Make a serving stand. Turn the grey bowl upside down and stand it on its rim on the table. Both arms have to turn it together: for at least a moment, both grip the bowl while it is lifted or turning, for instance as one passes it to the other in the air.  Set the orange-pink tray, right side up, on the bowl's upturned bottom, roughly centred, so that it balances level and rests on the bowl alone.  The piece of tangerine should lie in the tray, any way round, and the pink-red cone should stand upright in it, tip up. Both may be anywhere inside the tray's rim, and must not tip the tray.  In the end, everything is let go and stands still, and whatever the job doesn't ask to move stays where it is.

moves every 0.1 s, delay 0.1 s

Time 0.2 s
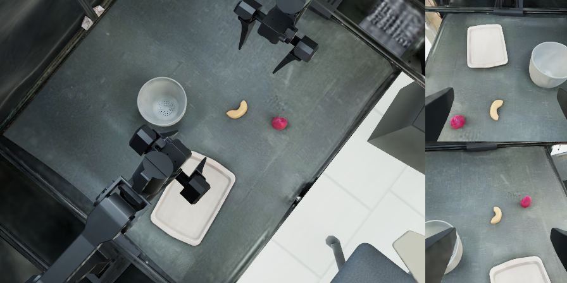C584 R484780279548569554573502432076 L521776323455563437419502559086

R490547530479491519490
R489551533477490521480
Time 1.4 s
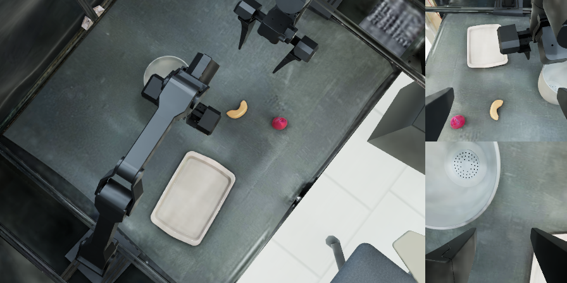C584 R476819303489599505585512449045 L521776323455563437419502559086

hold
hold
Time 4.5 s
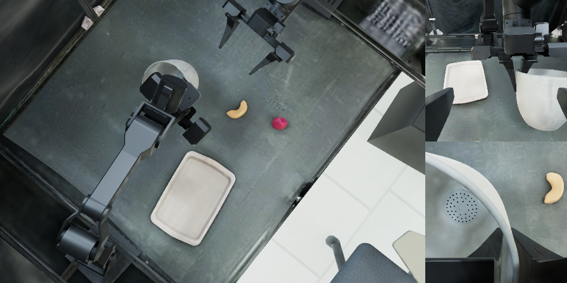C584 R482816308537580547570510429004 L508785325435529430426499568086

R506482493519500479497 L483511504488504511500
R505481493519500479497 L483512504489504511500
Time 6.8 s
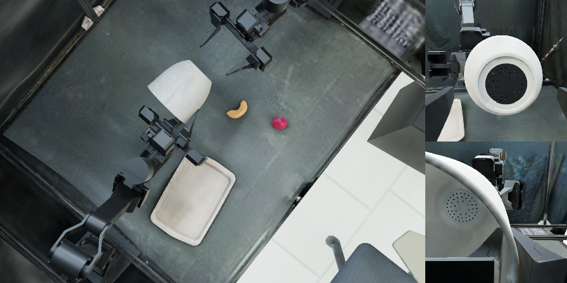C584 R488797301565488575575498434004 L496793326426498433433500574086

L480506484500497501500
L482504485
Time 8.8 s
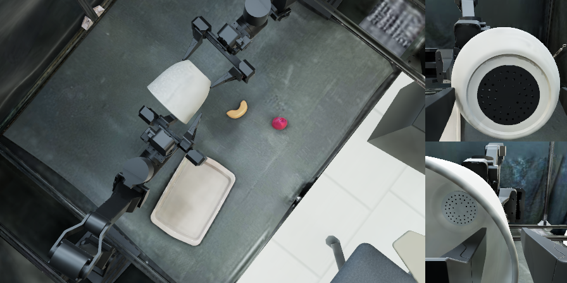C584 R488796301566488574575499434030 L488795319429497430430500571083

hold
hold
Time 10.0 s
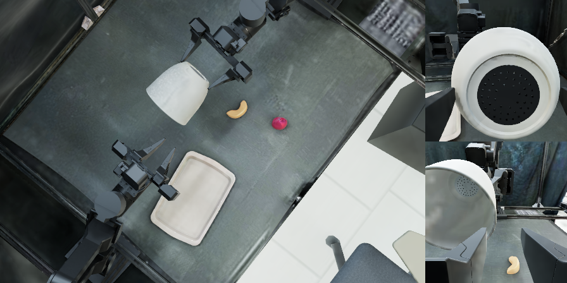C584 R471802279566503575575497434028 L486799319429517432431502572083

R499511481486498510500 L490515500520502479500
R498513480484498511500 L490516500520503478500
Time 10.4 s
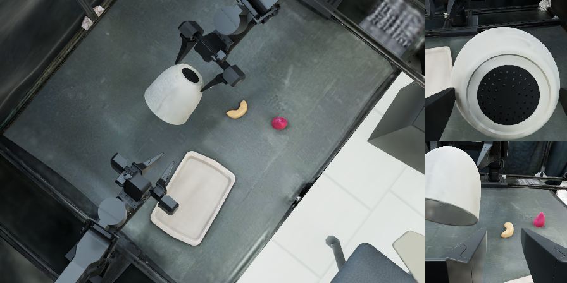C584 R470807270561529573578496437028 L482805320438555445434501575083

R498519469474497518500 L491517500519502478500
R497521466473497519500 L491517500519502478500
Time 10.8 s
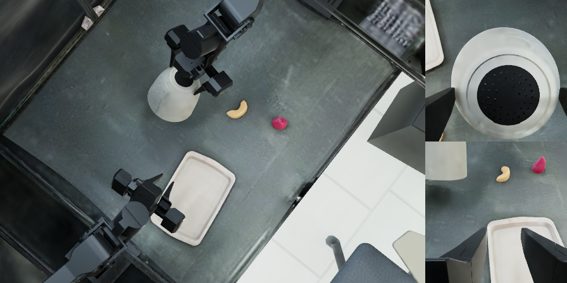C584 R469815257545568558581495442028 L479812320458584465437501578083

R498520464471496520500 L492518501520502479500
R497521464471497520500 L492521501519503479500
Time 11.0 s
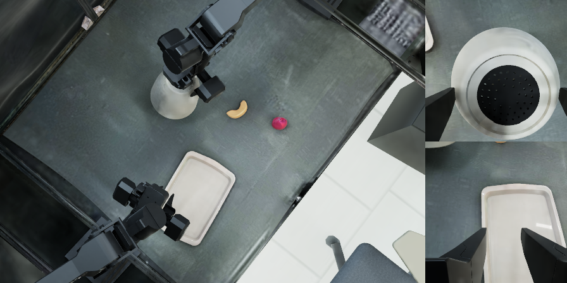C584 R468819250532584544584496446028 L477816320471593477438500579083

R498518470476497516500 L495524501514502485500
R499514476481498512500 L497527501509501490500
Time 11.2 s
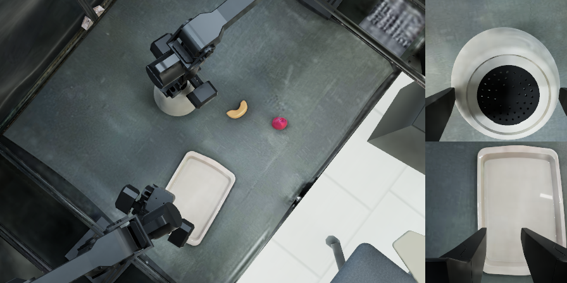C584 R468822244523592532585497447028 L476819320481597487439499579083

R499507488490499506500 L498520500504500496500
R500502496496500502500 L500512500
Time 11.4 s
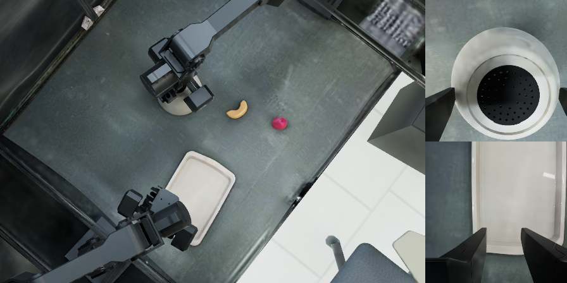C584 R467824240515597520586497449028 L476825320487599492440498580083

L500504501
hold
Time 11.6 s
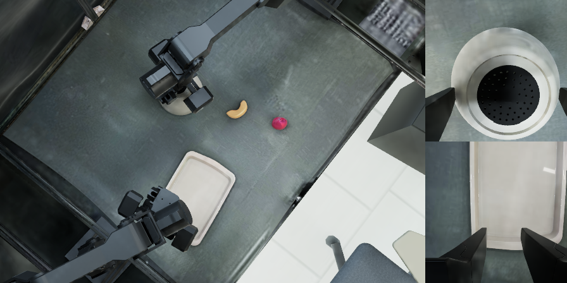C584 R468824240515597520586497449028 L476826320486599492440498580083

L500501500500500500514
hold
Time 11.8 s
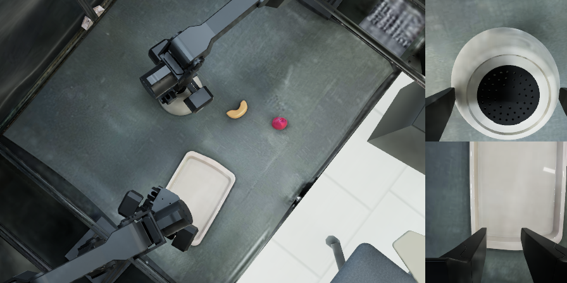C584 R468824240515597520586497449028 L476826320486599492440498580084

hold
hold
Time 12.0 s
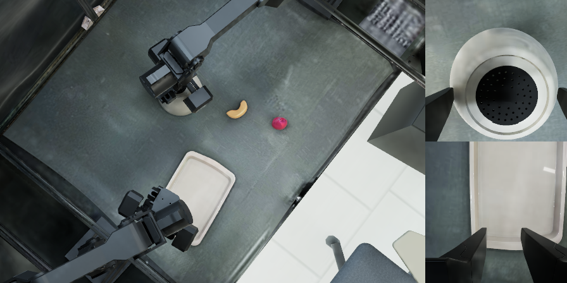C584 R468824240515597520586497449028 L475826320486599492440498580086

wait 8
L501485500498500501500
L500469499496500504500
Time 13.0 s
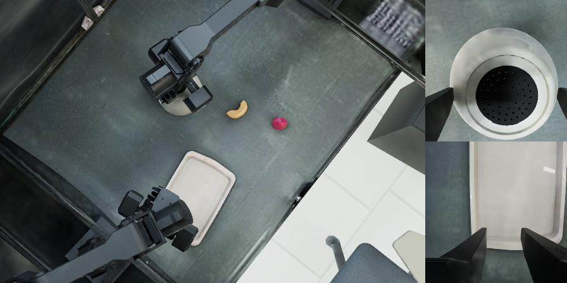C584 R468824240515597520586497449028 L476825320486599492440498580086

L507468480494497507487
L515477461493493508487
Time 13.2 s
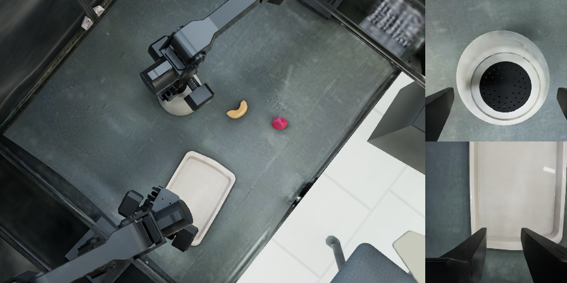C584 R468824240515597520586497449028 L476818318482597488439498579076

L522494448493490507481
L522503445492489507490
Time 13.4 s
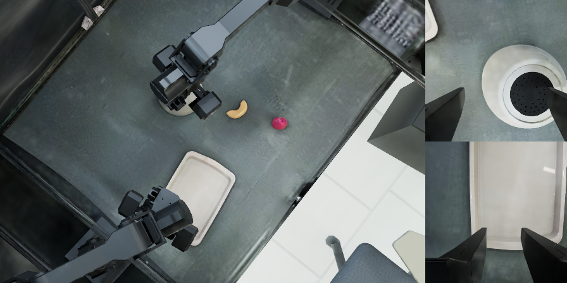C584 R468824240515597520586497449028 L481816307478596482433499574065

L521508444492489507478
L522508443491489508493
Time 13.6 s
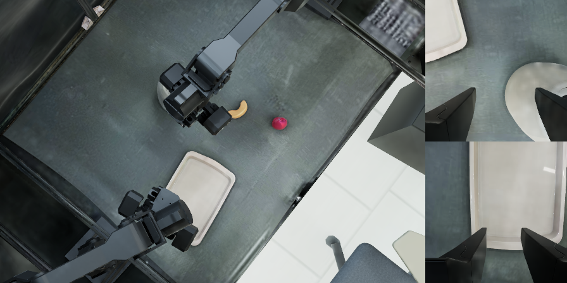C584 R468824240515597520586497449028 L484818299476594476429499570050

L523507442490489509480
L523508444491490509500
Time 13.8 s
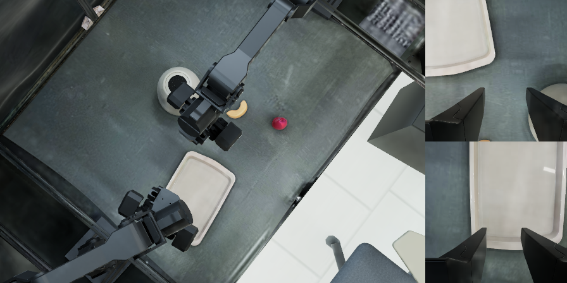C584 R468824240515597520586497449028 L489820284472590466422499563038

L522507445491490509488
L521507445491490509500
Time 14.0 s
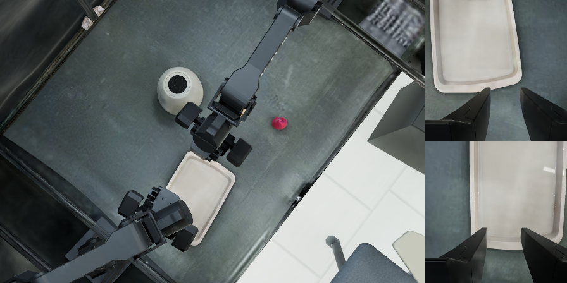C584 R468824240515597520586497449028 L493821276470587461419498559027

L517506456492492507500
L513504467494494506505
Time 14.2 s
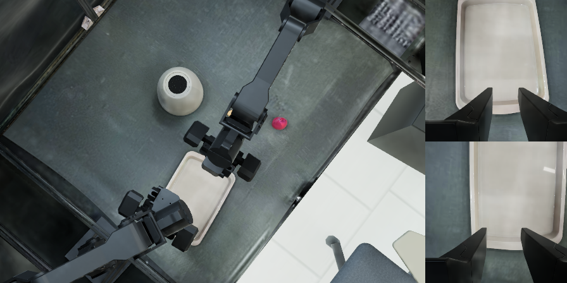C584 R468824240515597520586497449028 L498824263468582452414497552026

L505501484497498503500
L501499495
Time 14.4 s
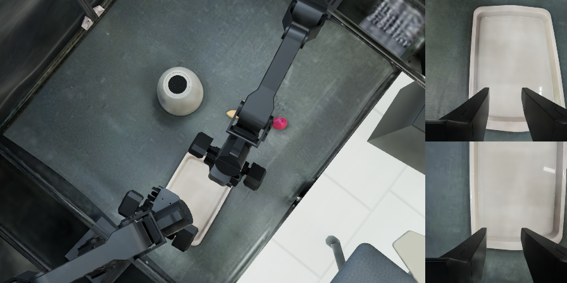C584 R468824240515597520586497449028 L500825259467580449413495550026

L498497500
L498498500
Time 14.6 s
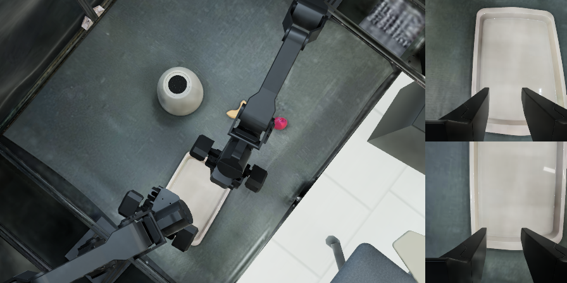C584 R468824240515597520586497449028 L499825259467580450413495550026

hold
hold
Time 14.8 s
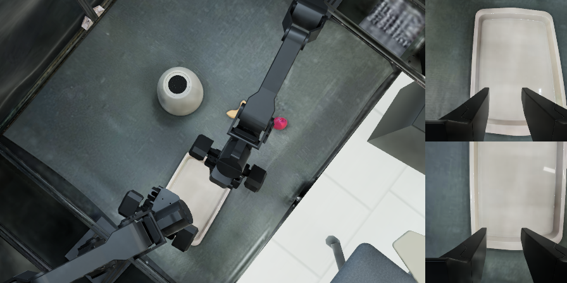C584 R468824240515597520586497449028 L499824259466579449413495550026

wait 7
R495512503 L506513496
R489524505 L512524493
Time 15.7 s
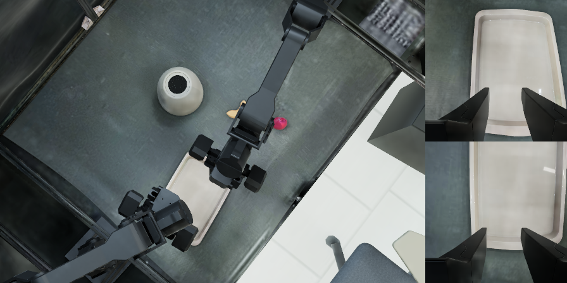C584 R467825240515597520586497449028 L499825259466579449414495550026

R483534507 L516535491
R483537508 L518538489
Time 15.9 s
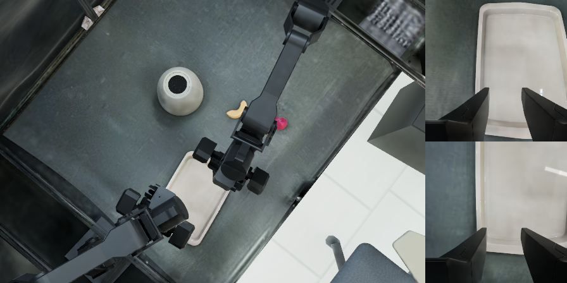C584 R464832242515597520586497449028 L503832257466579449413495550026

R485536507 L514536491
R488531506 L511531493
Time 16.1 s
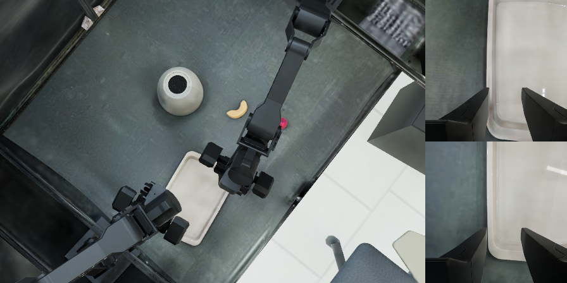C584 R461838243515597520586497449028 L505838255466579449413495550026

R494525503 L506525496500499500500
R498522501 L502522499
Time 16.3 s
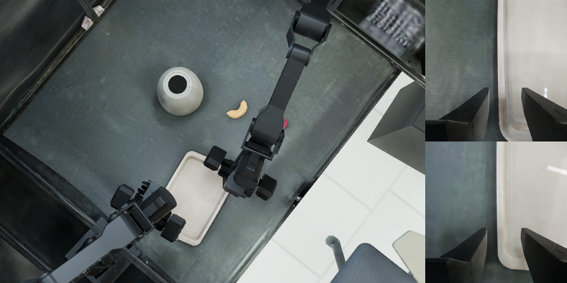C584 R459844244515597520586497449028 L508844254466579449413495550026

R500515499 L499515500
R500510500 L500510500
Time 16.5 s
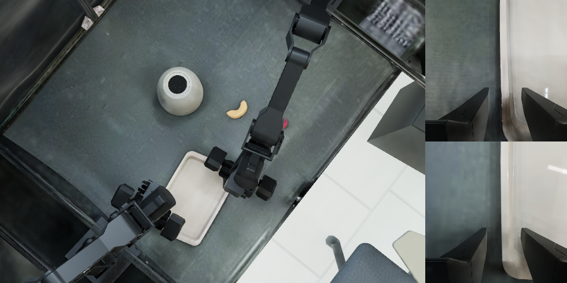C584 R459848244515597520586497449028 L508848254466579449413495550026

R500505499500500500472 L501505500500500500474
R500502500500500500472 L500502501500500500474
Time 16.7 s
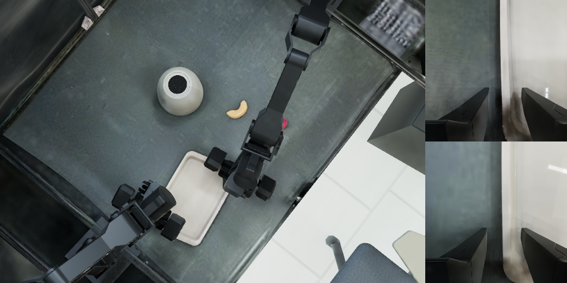C584 R459849244516597520586497449014 L508849254466579449413495550012

R499501500500499500486 L500500500499500500488
R499500500500500500494 L499501501500500500493
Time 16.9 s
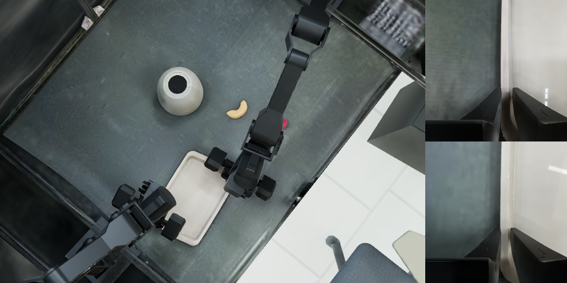C584 R459849244516597520586497449006 L508849254466579449413495550007

R500501499500500500494 L500501501500500499493
R500501499500500500494 L500501500500500499493
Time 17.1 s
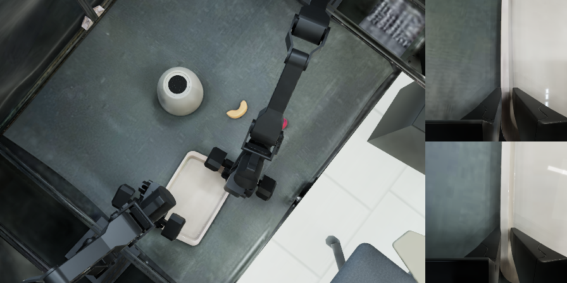C584 R459849244516597520586497449006 L508849254466579449413495550007

hold
hold
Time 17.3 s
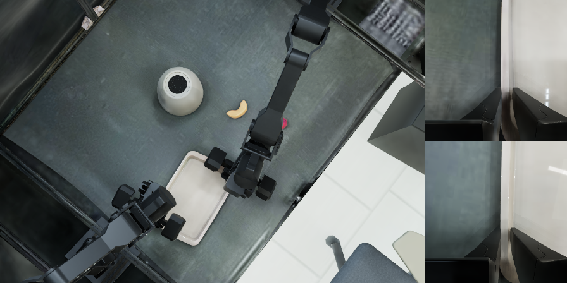C584 R459849244516597521586497449006 L508849254467579449413495550007

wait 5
R499489502 L500489503
R499477504 L499477505
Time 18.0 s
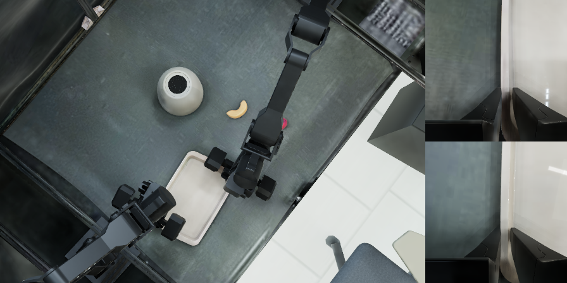C584 R459848244516597521586497450006 L508848254467579449413496550007

R499466516 L498467516
R496464525 L497464525
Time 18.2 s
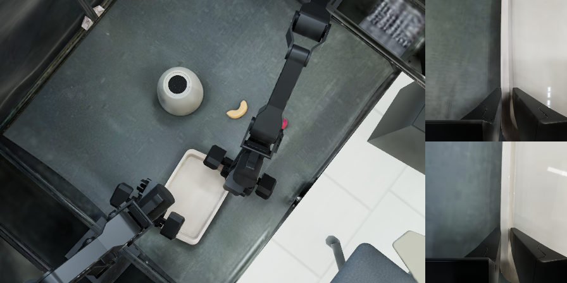C584 R459842247515597520587497450006 L507842256467579449413496550007

R496461532 L496462532
R496460532 L496460533
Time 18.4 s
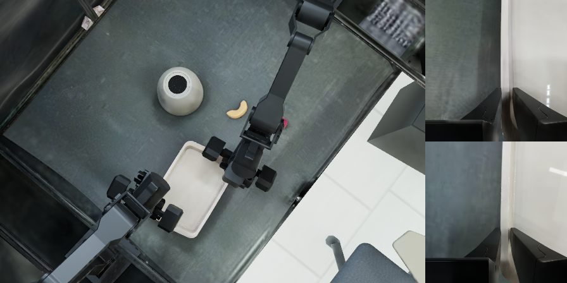C584 R458834253515597520586497450006 L506834263467579449413496550007

R495460534 L497461535
R495460536 L497462536
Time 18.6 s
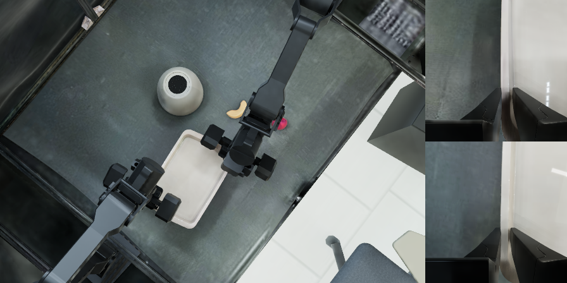C584 R457826260516597520586496450006 L506826269467579449413496550007

R495466541 L495468542
R494473545 L494474546501500501493
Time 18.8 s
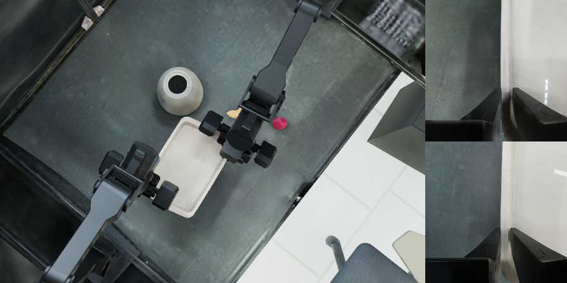C584 R456819267516597520586496450006 L505819277467579448413496550007

R492483550 L493483551
R492489555 L493491555
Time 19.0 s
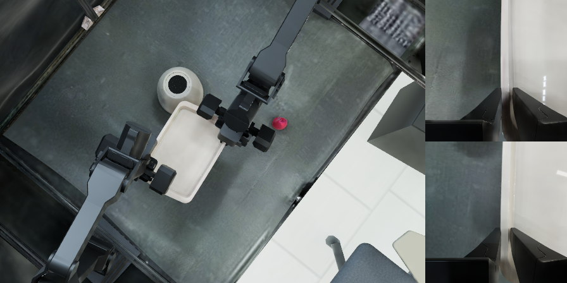C584 R455816278516597520586496450006 L503815287466579449414495550007

R492495556 L492496557
R493497557 L493499557
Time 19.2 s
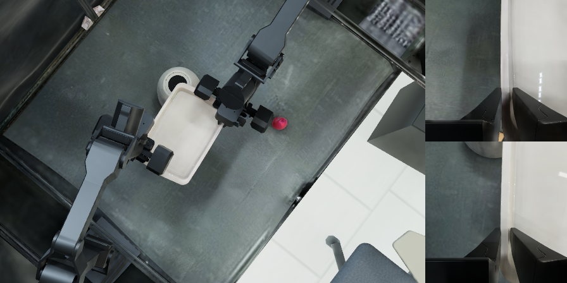C584 R454815289516597519586496450006 L502814299467579449413496550007

R493499555 L493500555
R493499553501501501494 L493501553
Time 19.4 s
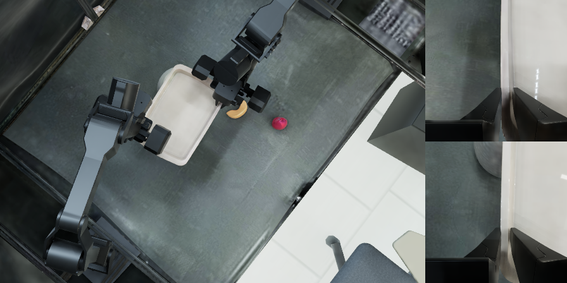C584 R452815300516597519586496450006 L501814310467579449413496550007

R494501543 L494502544
R495503534 L496503534
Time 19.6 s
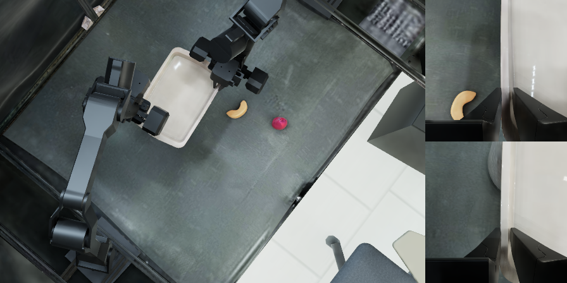C584 R451815310515597519586497450006 L500815320467579448413496550007

R498510520 L498511520
R499516510 L499517509
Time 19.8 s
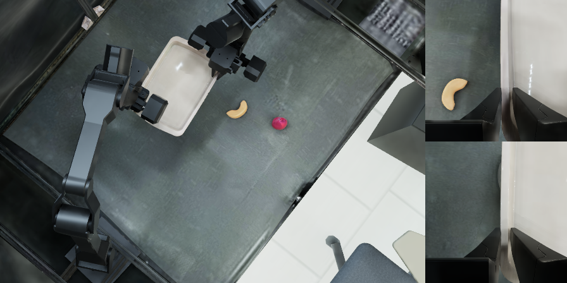C584 R450817314515597520586497450006 L499816324467579448413496550007

R500515503 L500514502
R500510501 L500509501
